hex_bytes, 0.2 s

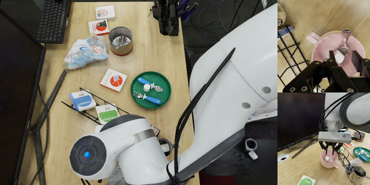R -91 709 24, 0 100 -2, -78 -1 -62, 36. Camera 851, 0 93 37, 100 0 0

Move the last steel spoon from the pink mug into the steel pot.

81681680480080080097E
